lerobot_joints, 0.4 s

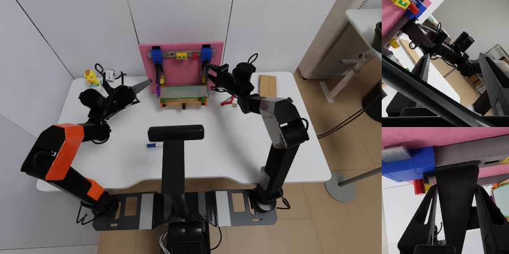R joints 18 105 -62 -38 24 93, 457 -122 211, 75 66 -11, -17 3 -98, 40. L joints -19 91 -41 -68 -41 -59, 332 99 290, 47 -86 20, -63 -17 75, 55. Camera -147 -32 806, 49 -1 -87, -5 -100 -1
{"right_j1.pos": 18.2, "right_j2.pos": 105.1, "right_j3.pos": -61.9, "right_j4.pos": -38.3, "right_j5.pos": 23.9, "right_j6.pos": 93.5, "right_grip.pos": 40, "left_j1.pos": -19.4, "left_j2.pos": 90.9, "left_j3.pos": -40.8, "left_j4.pos": -68.4, "left_j5.pos": -40.7, "left_j6.pos": -59.0, "left_grip.pos": 54}

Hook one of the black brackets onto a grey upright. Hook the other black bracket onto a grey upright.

{"right_j1.pos": 18.2, "right_j2.pos": 105.7, "right_j3.pos": -61.6, "right_j4.pos": -37.6, "right_j5.pos": 24.4, "right_j6.pos": 93.4, "right_grip.pos": 27, "left_j1.pos": -19.4, "left_j2.pos": 90.9, "left_j3.pos": -40.8, "left_j4.pos": -68.4, "left_j5.pos": -40.7, "left_j6.pos": -59.0, "left_grip.pos": 55}
